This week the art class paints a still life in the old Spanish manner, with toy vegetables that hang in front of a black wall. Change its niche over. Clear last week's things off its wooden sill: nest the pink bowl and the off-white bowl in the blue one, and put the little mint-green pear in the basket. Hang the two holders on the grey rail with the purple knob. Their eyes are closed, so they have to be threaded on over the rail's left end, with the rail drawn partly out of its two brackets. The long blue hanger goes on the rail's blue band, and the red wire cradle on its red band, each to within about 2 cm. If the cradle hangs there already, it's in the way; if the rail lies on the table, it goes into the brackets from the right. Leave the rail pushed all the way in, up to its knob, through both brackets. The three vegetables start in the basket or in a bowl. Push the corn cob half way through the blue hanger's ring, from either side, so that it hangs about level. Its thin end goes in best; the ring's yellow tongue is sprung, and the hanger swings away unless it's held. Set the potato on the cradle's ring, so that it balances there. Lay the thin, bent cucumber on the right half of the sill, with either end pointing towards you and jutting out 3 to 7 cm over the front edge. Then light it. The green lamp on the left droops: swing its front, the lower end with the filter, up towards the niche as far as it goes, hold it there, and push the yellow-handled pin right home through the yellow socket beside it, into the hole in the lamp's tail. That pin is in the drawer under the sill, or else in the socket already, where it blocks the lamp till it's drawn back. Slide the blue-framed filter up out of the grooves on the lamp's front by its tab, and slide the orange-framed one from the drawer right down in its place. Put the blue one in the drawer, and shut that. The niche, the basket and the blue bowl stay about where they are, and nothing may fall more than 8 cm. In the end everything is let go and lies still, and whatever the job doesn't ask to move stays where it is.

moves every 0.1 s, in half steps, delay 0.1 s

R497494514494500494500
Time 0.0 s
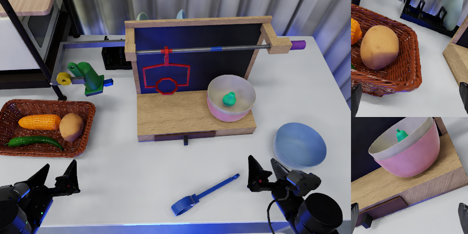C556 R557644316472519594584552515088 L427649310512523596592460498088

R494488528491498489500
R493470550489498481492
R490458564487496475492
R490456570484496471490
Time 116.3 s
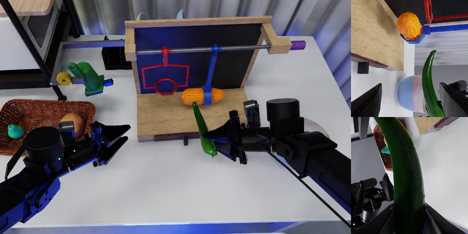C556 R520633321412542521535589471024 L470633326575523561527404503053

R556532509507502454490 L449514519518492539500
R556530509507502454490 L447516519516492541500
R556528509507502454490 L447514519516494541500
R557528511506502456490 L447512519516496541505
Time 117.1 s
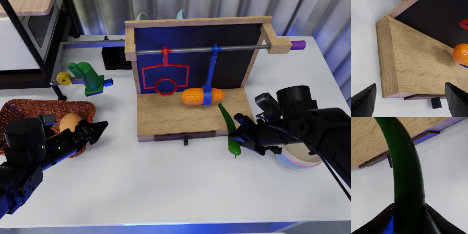C556 R540642327446579529577561478024 L450639333553543574570429492063

R557524511504502456490 L447514517506502544500
R551524519506502456490 L445516517504504544505
R547526527507502454490 L445516519502504544505
R531530548506504456490 L445516517500506544506
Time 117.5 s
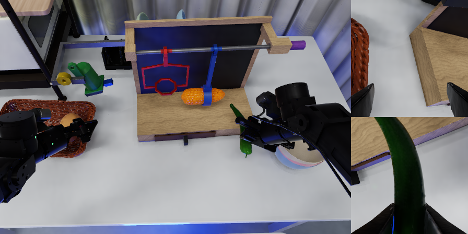C556 R549646330469589533590539480024 L440642337540553575586450489067

R520530565508504456490 L445514517500506544500
R512528571510504460490 L449512515498508540500
R509524563508504466490 L457510514496508534500
R507518552506504472490 L465508510496508528500
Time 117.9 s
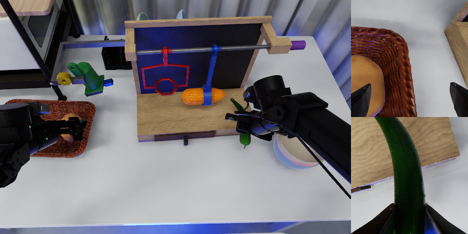C556 R552652341492592537597516481024 L430645340527562573596474487071

R506510530503504484490 L480506505499504516500
R507508520503504488490 L480504505497504516505
R505508518503502488490 L477504509497504518505
R503510520503502486490 L475504509495506518500
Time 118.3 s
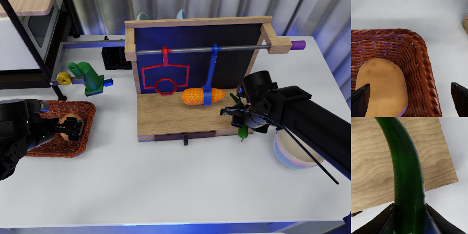C556 R553654347501592540598507481024 L425646341522566572598486484075

R505508516503502488490 L480504507497504514500
R505506512500504492490 L486502505497504512500
R504504508500502494490 L486502503497504510500
R504502502 L486500505497504510500
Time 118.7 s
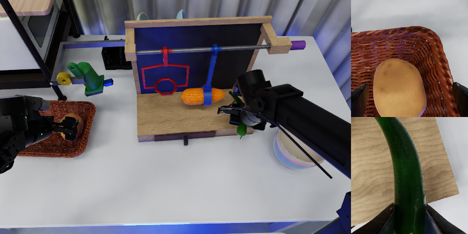C556 R553655350506591541598502481024 L421647343517570570598494482076

R504502500 L486500505497502510500
R504502500 L488500505497502510500
R504502500 L492500502
R504502500 L496498500
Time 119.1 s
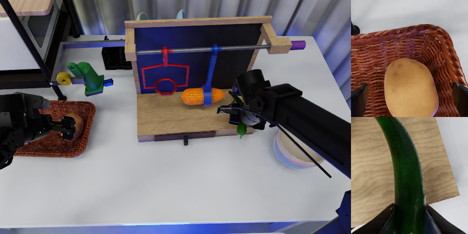C556 R553655350506591541598502481024 L419648344514571569598500480076

R504502500
hold
hold
hold
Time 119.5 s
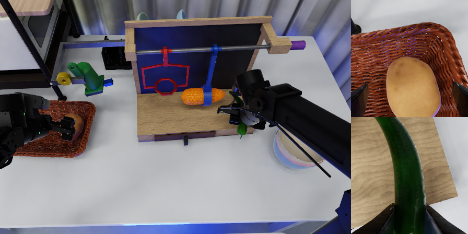C556 R553655350507591541598501481024 L419648343513572568598501480076

hold
hold
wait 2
R500508504498504502490 L502500500498494498500
R497516510498506506490 L502500500496486500500
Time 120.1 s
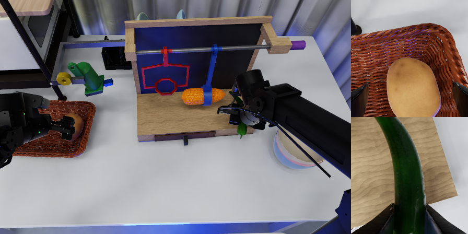C556 R553656350508591541598501480024 L418647343513572568598501480076

R497524512498508506490 L504502502496476500500
R495526514498508508490 L504502502496468500500
R495520510500504506490 L504502502498464500500
R498516506 L504500502500460500500
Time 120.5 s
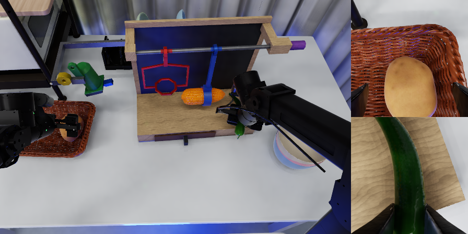C556 R553660352507592538597502476024 L420648344504574568600500494076

R498508504500500502518 L502500502502460500500
R498504502500500502518 L500500502504460500500
R500502500500500502513 L498500502504468500500
L498498502506474500500
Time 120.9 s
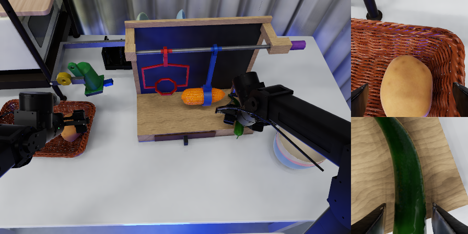C556 R553661352507592539597503476040 L421648343489573567599500515076

R498486494 L498498502504484502500
R497472488 L498498502504492502500
R497450478502498504500
R498436470504496506500
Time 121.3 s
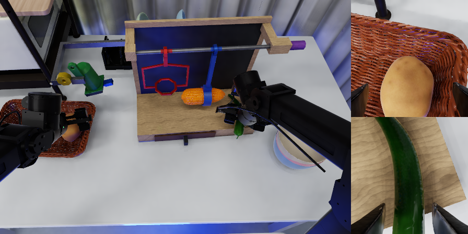C556 R553658351507592539597503476040 L422648344484572567597500524076

R506438466509490513495
R510444466513486519495
R516450469519482519490
R516452473527478520493
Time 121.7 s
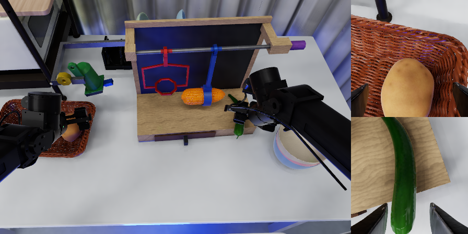C556 R554647345498589545597513480035 L421647344483571568597500524076

R513452475531474518491
R513450477533474514494
R511450479536474510491
R511452479538476506494
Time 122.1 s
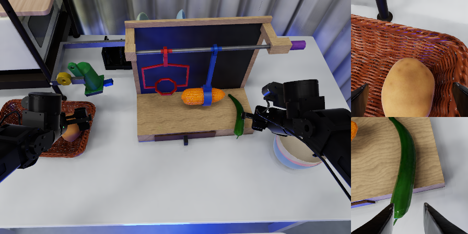C556 R558639340483579559597525495024 L421648344483571568597500524076

R513458479540476502492
R513462477540476498494
R516472473540476494492
R518480471540478492495
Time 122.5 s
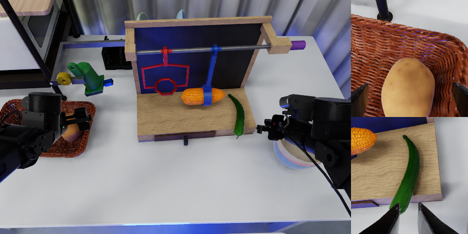C556 R562633335474564573596525512014 L421648344483571568597500524076

R520486469541478490494
R516488473537480490500
R507488482529484492500
R505488484525486491500
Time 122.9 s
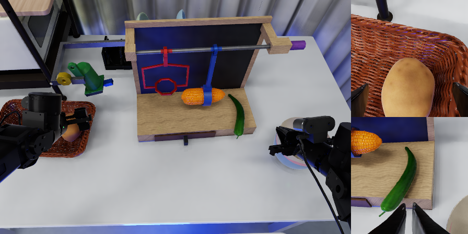C556 R567632330470549582595517525005 L421648344483571568597500524076

R505488484523488489500
R505490484521488491500
R503492486519488491500
R501492490514490495500
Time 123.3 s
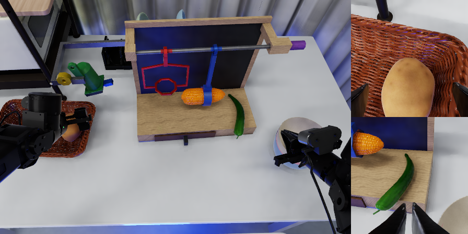C556 R569631327469541585595509531005 L421648344483571568597500524076

R501492490514490493494
R501492488516490493494
R501492488516490493500
R496492492512492495500
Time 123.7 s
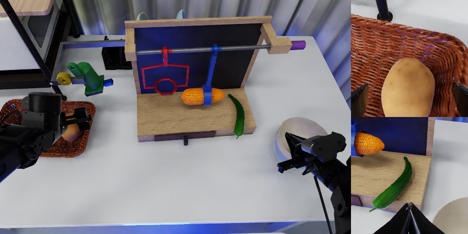C556 R571631326467537587594503534000 L421648344483571568597500524076

R494494496506494496500
R494494498504496498500
R494494498
R494494498
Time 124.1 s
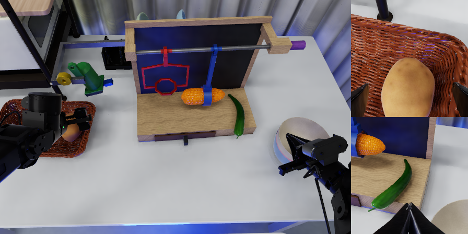C556 R571631325467535588594501535000 L421648344483571568597500524076

R496496498
R496496500
R496496498
R494494498
R494494498
R494494498
R494496498
R494496498
R494496498 L498510504500506500500
R494496500 L496522506500512500500
R494496498 L495536510498524500500
R496496500 L497544512500532500500
R496496500 L499542514502530500500
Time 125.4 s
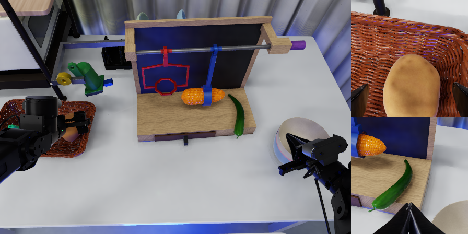C556 R571630325467535588593501535000 L420653344487572568598501517076

R496496498 L501538516502528500500
R496496498 L503530516502518498500
R496496498 L503528512502510498500
R496498500 L503522510502506498500
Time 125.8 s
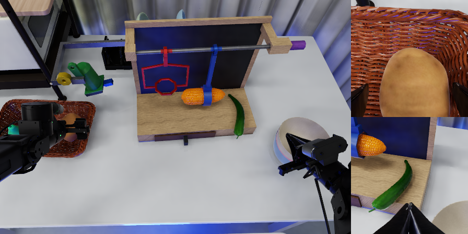C556 R571630325467534588593500536000 L419661347496572569600501505076

R496498500 L504516508
R496496498 L504506506502504500475
R496496498 L504504500500504500475
R496498498 L504502498500504500485
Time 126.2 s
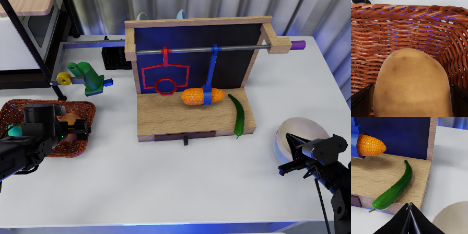C556 R571630325466534588593500536000 L419663348497572570600501504064

R498498498 L504502500500502498490
R496498498 L504502500500502498490
R496498500 L504502500500502498490
R496498500 L504502498
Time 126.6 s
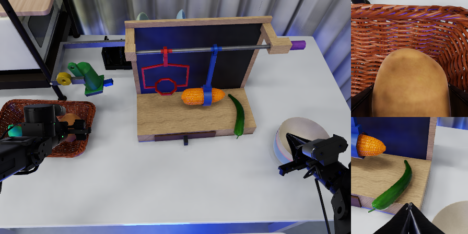C556 R571630325466534588593500536000 L419663348497571570600501503061

R496496498 L504502498
R496496498 L504484492
R498498498 L505468488
R498498500 L506440472
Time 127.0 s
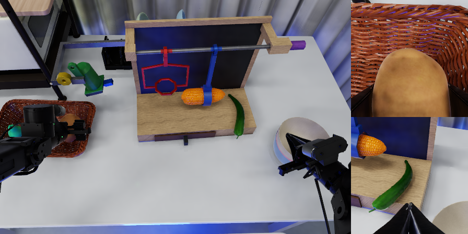C556 R571630325466534588593500536000 L419662347497572570600501503061

R496498500 L508420460
R496496498 L529418452498500500490
R496496498 L549428449
R496496498 L562452457494498500490
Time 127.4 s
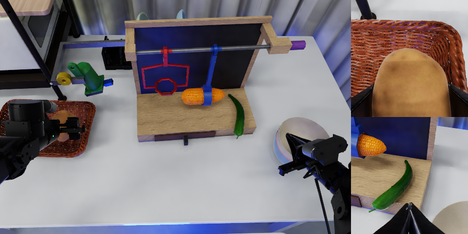C556 R571630325466534588593500536000 L422647340497571571600501503061

R496498500 L566466472496496500490
L565474480496494500490
R498496500 L541478488500494500490
R498496498 L543478490502492500490
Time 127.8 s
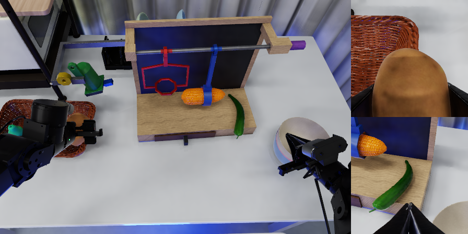C556 R571630325466534588593500536000 L435642334497573569600501502061

R498496498 L555476489502492502490
R498496498 L569470486
R496498500 L545478490
R496498498 L542478494502492500490
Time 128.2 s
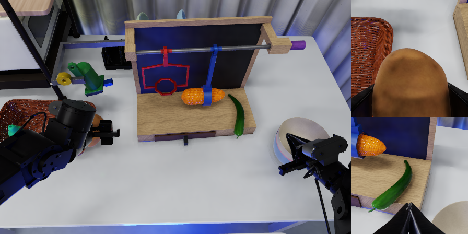C556 R571630325466534588593500536000 L445638332496572569600502504061

R496496498 L554474495504492502490
R498498500 L570470494506494502490
R498498500 L542478496504494502490
R498496498 L540480506506494500490
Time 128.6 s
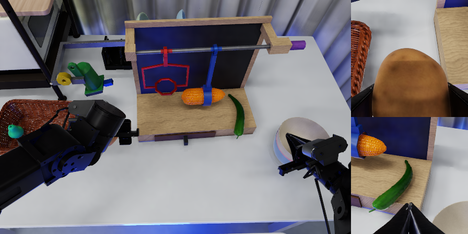C556 R571630325466534588593500536000 L458634331494571570600503506061

R496496498 L549474515508494502490
R496496498 L567470520508496500490
R496498500 L541478514506496500490
R496498500 L539478518506496500490
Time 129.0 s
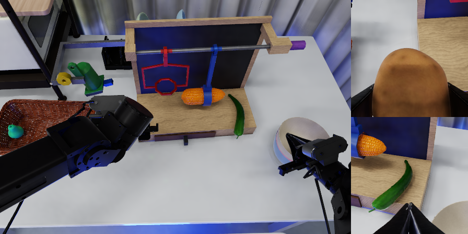C556 R571630325466534588593500536000 L468631333493569572600503507061

R496496498 L549474523508496502490
R498496498 L565468528512496501490
L543482518508496502490
R496498500 L539478518508496500490
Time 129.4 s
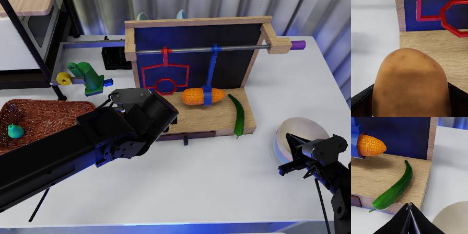C556 R571630325466534588593500536000 L479627337492566575600503508061

R496496498 L539476522510496501490
R496496498 L545476520510498501490
R498496498 L537482516508500500490
R496498500 L525484513506498500490
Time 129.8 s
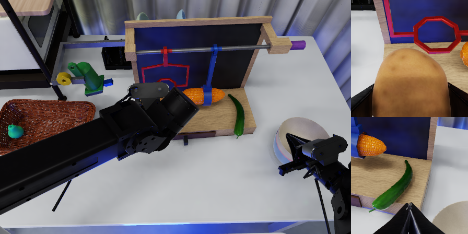C556 R571630325466534588593500536000 L488624341492562578600502509061

R496498500 L517486513506498500490
R496496500 L515488511
R498496498 L516490509
R498496498 L514490509504498502490
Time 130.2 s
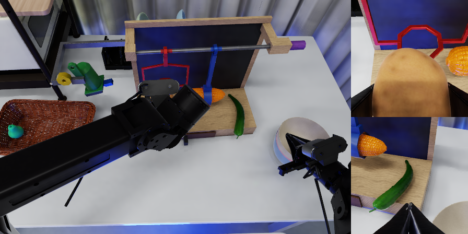C556 R571630325466534588593500536000 L492622342493560580600500509061

L510490507
L510490507504498502490
L510490507
L506494504
